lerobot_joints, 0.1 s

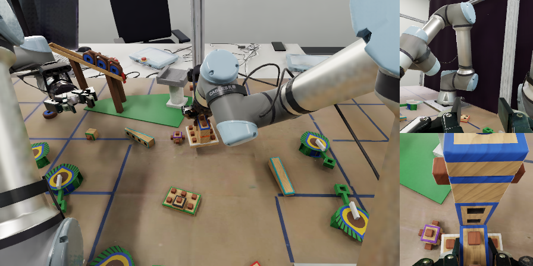R joints 114 -72 120 -172 -95 9, 528 -22 127, 53 14 -84, 23 -97 -2, 32. L joints -68 -132 -78 -160 67 179, 427 294 242, -67 -72 17, -72 69 8, 46. Camera -67 -31 587, 74 2 -67, 2 -100 -1
{"right_j1.pos": 113.9, "right_j2.pos": -72.1, "right_j3.pos": 120.1, "right_j4.pos": -171.5, "right_j5.pos": -95.0, "right_j6.pos": 9.3, "right_grip.pos": 36, "left_j1.pos": -67.7, "left_j2.pos": -131.8, "left_j3.pos": -78.4, "left_j4.pos": -159.6, "left_j5.pos": 67.1, "left_j6.pos": 178.6, "left_grip.pos": 53}

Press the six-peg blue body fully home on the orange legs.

{"right_j1.pos": 105.2, "right_j2.pos": -70.2, "right_j3.pos": 123.8, "right_j4.pos": -175.7, "right_j5.pos": -97.4, "right_j6.pos": 12.2, "right_grip.pos": 0, "left_j1.pos": -67.7, "left_j2.pos": -131.8, "left_j3.pos": -78.4, "left_j4.pos": -159.6, "left_j5.pos": 67.1, "left_j6.pos": 178.6, "left_grip.pos": 53}
